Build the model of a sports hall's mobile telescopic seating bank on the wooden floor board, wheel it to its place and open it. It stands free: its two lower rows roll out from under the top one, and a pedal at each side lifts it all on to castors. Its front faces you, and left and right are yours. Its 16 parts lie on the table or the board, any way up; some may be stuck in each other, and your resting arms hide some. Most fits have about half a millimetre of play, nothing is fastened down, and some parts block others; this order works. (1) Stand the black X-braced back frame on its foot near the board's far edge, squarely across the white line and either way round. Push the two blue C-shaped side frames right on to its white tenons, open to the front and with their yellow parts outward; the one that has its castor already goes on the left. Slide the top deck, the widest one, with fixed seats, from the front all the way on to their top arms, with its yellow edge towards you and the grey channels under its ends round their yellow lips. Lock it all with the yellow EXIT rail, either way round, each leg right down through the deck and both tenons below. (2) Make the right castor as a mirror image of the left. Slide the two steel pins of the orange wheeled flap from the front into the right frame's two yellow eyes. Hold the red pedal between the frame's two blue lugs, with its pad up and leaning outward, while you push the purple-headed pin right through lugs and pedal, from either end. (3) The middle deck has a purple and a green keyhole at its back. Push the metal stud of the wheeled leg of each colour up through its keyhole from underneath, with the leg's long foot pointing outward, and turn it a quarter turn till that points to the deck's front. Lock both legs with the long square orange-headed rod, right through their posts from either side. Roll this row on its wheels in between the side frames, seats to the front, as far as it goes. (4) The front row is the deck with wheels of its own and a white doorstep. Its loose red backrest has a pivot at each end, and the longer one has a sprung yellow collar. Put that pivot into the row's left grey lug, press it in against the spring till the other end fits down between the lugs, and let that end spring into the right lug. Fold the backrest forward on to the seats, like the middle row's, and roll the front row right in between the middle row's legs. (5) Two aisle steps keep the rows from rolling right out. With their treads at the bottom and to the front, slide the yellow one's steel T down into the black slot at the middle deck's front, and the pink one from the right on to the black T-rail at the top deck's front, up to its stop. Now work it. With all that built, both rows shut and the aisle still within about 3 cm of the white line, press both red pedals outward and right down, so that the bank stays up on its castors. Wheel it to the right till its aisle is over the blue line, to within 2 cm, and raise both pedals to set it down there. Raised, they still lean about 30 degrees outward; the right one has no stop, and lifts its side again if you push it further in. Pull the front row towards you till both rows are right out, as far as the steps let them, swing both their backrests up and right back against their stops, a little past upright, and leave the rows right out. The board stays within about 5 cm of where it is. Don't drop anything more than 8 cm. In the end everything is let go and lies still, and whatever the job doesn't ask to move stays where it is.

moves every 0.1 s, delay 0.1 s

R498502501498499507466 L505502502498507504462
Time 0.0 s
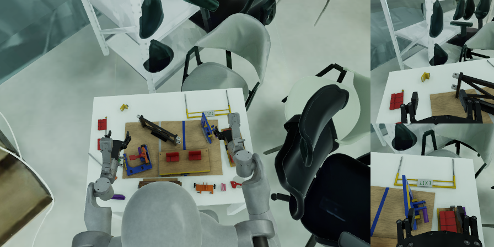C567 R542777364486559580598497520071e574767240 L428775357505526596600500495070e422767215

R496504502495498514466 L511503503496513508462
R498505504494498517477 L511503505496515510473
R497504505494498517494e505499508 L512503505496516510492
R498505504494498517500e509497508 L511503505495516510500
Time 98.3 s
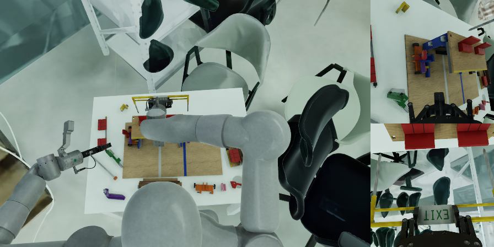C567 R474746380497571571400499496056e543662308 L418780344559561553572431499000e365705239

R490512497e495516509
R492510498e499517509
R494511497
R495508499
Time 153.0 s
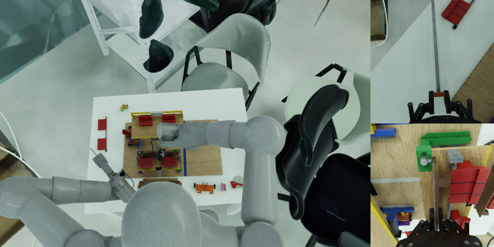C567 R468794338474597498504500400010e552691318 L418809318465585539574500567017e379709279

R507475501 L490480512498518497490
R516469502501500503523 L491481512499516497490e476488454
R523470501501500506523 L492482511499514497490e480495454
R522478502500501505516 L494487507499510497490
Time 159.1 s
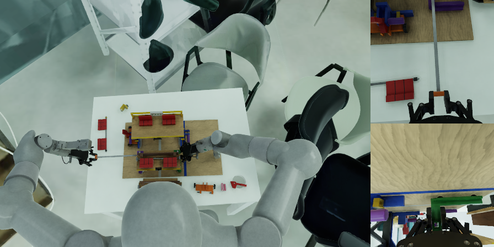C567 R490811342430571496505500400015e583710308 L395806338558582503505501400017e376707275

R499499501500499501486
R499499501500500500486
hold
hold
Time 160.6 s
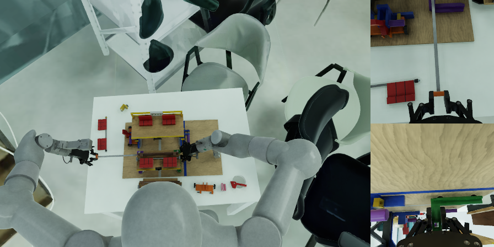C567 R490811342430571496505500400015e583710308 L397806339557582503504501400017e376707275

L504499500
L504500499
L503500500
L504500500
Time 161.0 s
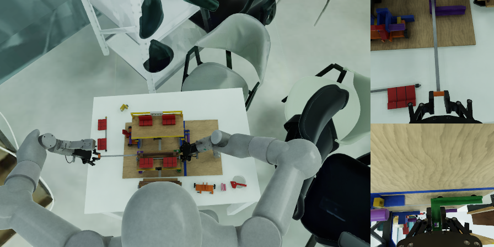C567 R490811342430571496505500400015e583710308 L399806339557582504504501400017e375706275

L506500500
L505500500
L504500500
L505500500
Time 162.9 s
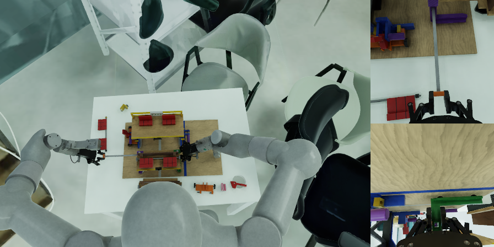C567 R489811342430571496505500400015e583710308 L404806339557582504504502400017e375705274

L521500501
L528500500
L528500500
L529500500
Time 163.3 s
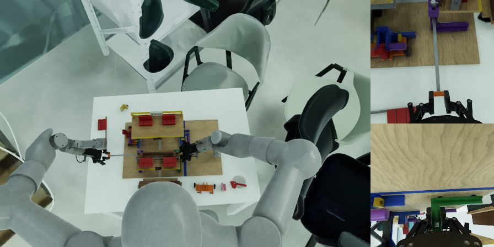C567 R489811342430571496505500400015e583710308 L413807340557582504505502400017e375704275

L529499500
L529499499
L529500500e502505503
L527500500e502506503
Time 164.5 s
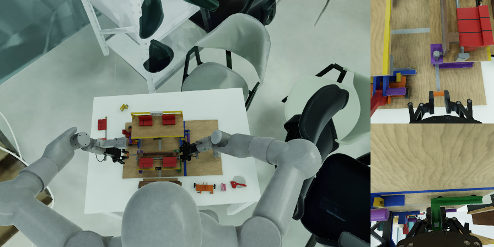C567 R489811342430571496505500400015e583710308 L432807340557582504505502400017e377705277

L511500500
L510500500
L506499500
L504499499
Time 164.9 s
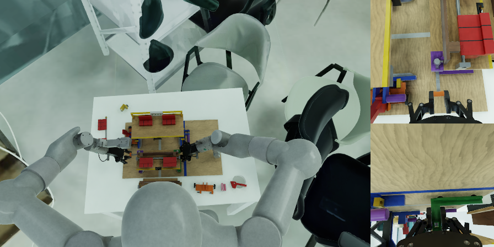C567 R489811342430571496505500400015e583710308 L435807341557582504504502400017e378705278

L503499499
L503500500
hold
hold
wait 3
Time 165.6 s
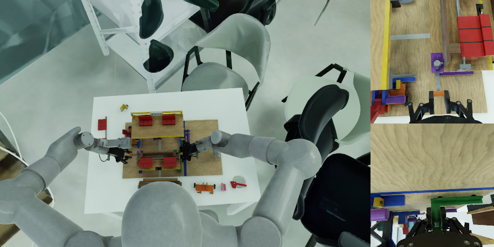C567 R489811342430571496505500400015e583710308 L436807341557582504504502400017e378705278

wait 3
L503500501500501499490
L506500502501502499490
L507500501
L507500501
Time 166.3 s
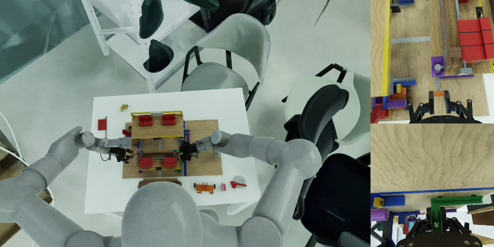C567 R489811342430571496505500400015e583710308 L437807341558581503503502400017e378706279

L508500500
L509500500
L509500500
L510500499
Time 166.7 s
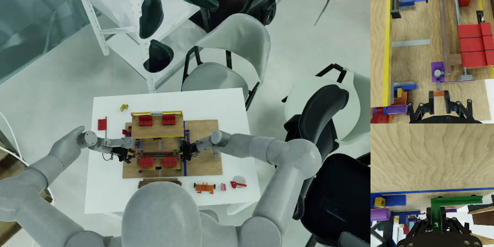C567 R490811342430571496505500400015e583710308 L440807342558581504503503400016e379706280

L510500499
L509500499
L509500499
L509500499
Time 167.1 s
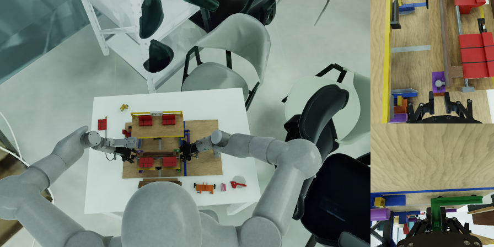C567 R490811342430571496505500400015e583710308 L443807341558581504502503400016e380706281

L506500499
L507500500
L509500500
L508500499
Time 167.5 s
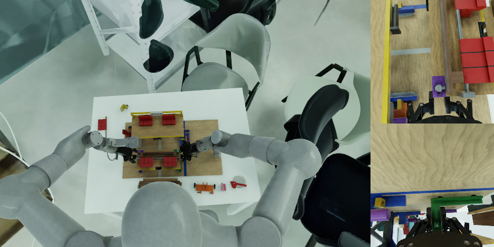C567 R490811342430571496505500400015e583710308 L445807342558582504503503400016e380706282

L506500498
R499499498 L505500498
R499499498 L505500498
R499499498 L505500498
R498499499 L505500498
R498499499 L505500498
R498499499 L505500498
R498499499 L505500498
R498499499 L504500498
R498499500500498500490 L503500498500499500490
R497499501 L502500498
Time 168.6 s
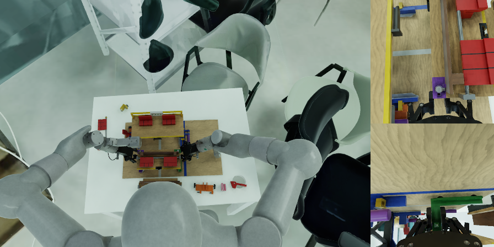C567 R490811343430571496505500400015e583710308 L445807342557582504503503400016e380706282

R496499501500497500490 L500500498500499499490
R497499500500497501514 L499500497
R497499499500498501514 L499500498500498500490
R498499499500500500512 L499500499500499500519
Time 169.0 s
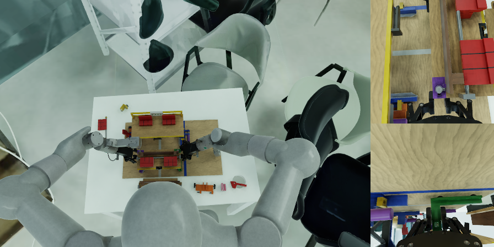C567 R489811343430571494509500400020e582710309 L445807342558581505505503400016e380706281

L498500499499499500519
R501501502 L498500499499500500516
R502501503 L497501500
R502501503 L498501500
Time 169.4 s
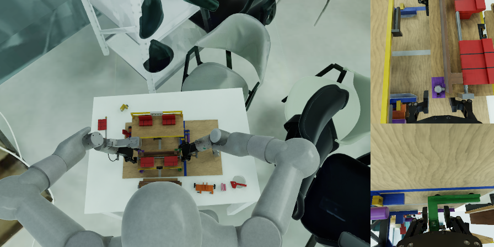C567 R489811342430571493509499400028e582710309 L445807341558581505505502400034e380706281

R502501502
R501501502
R511491503
R520481503
R527476506 L491489498
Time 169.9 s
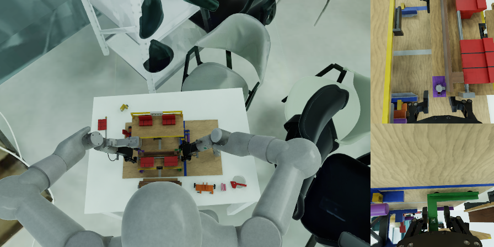C567 R490808342430571493509499400028e583708308 L445807342558581505505502400034e379705281

R528476505 L483477498
R519486505 L478471501
R509496504 L479470500
R503501502 L491468496498493498466
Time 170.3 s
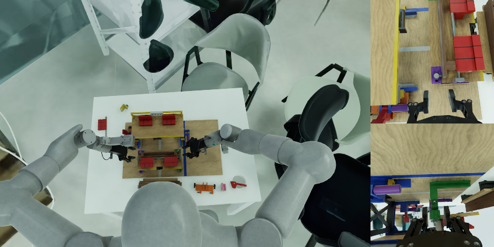C567 R498801343430571494509500400028e590703304 L439797340558581504505502400034e375701275

R503501502 L502465494495487496466
R503501502 L505475495497491496478
R503501502 L507476495497490495500e490501481
R503501502 L511473491494486494500e489502477
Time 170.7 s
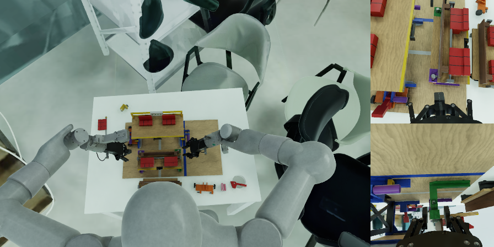C567 R498801343430571494509500400028e590703304 L440787338561579508518496402000e372698268

R503501501 L513475490493484493500
R502501501 L513481490493484494500
L512488489493484494500
L512492489493485494500
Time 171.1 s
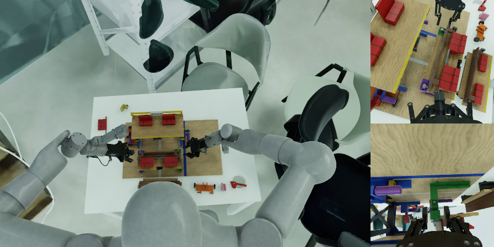C567 R498801343430571494508500400028e590703304 L446777334567573516541482411000e368699259

L512498488493485494500
L512499488493484493500
L512501487492484493500
L512501488492485494500
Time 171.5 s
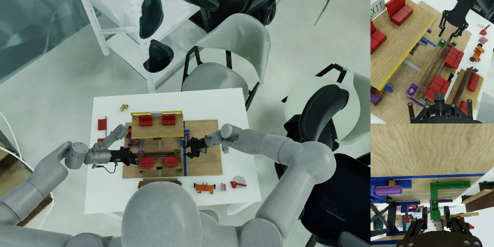C567 R499801343430571494508500400028e590703304 L451776330569569523556470423000e367700253

L513501488493485494500
L512500487493485494500
L512501487492485494500
L512502487492484494500
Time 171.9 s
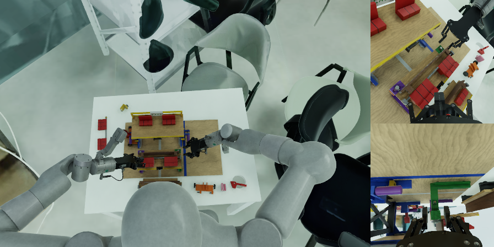C567 R499801343430571494508500400028e590703304 L456776326569565532568457441000e366701249

L513505487493484493500
L513507486492485493500
L513513486491485494500
L513517487492485494500
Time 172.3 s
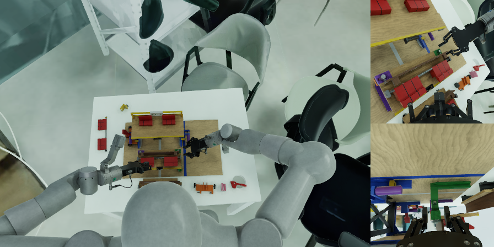C567 R499801343430571494508500400028e590703304 L462778322567562541575445463000e365703247

L514526486492486494500
L512529487493488495500e504518511
L509525488494491496500e503517508
L506521491496493497500
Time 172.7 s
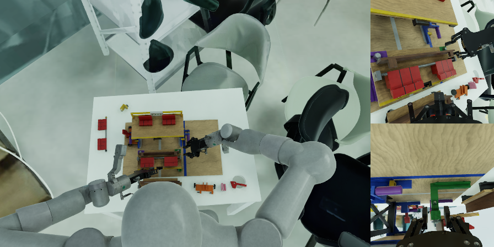C567 R499801343430571494508500400028e590703304 L467787318563561548575436483000e366707250

L504518494497494498500
L504516494497495498500
L503514496497496498500
L502512496497497499500
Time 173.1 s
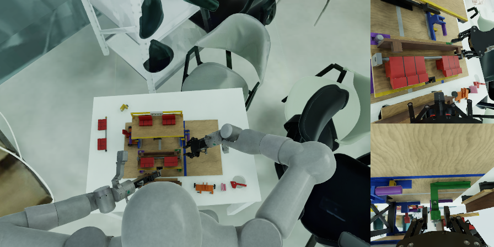C567 R499801343430571494508500400028e590703304 L469793317561560551573432491000e368711253

L501509497498498499500
L501508498499498499500
L501508498499497499500
L502508497498497499500
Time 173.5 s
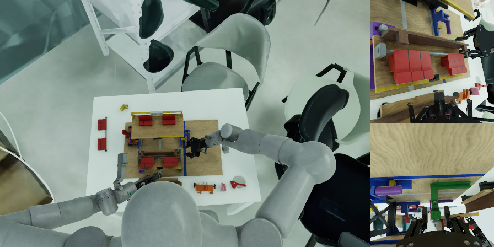C567 R499801343430571494508500400028e590703304 L470796316561560552572431495000e368714255

L501507498
L500504499
L499502500
L499502500
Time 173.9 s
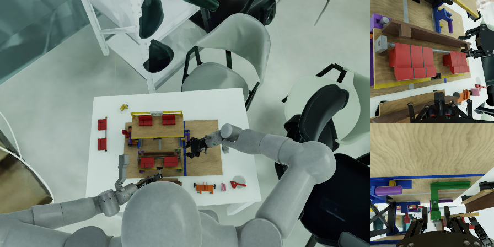C567 R499801343430571494508500400028e590703304 L470798315560560553572430498000e369715257

L499502500
L498501500
L498501500
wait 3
L502506505
L506511511
L507509513500500501500
L505506512
L503502512
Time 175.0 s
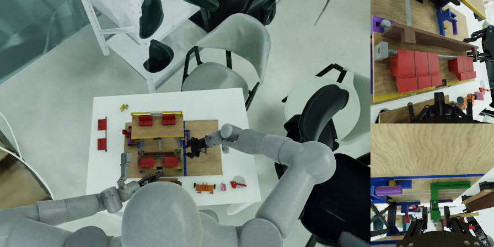C567 R499801343430571494508500400028e590703304 L472802319559561553572431498000e371717260

L502500513
L501499515
L500499516
L500498516
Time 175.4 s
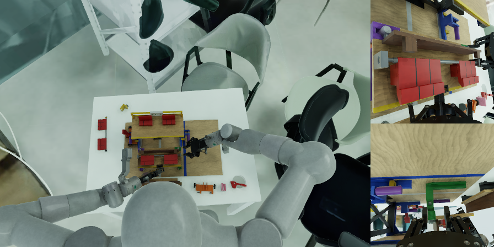C567 R499801343430571494508500400028e590703304 L472802324559561552573431499000e372718263

L501498516
L501498515
L501499513
L501499511
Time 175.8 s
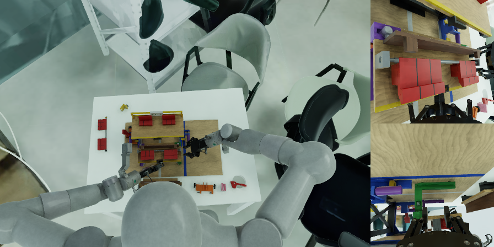C567 R499801343430571494508500400028e590703304 L471802330559561553573431499000e373718265

L501499506
L501498506
L501499507
L501498509e501504500
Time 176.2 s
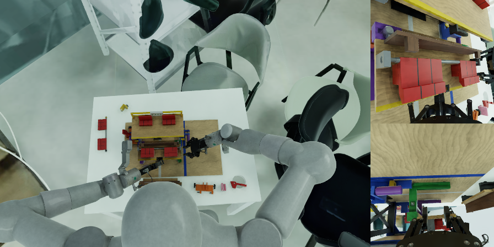C567 R499801343430571494508500400028e590703304 L471802332559561552573431499000e373718266

L501498509e501504500
L501500505
hold
hold
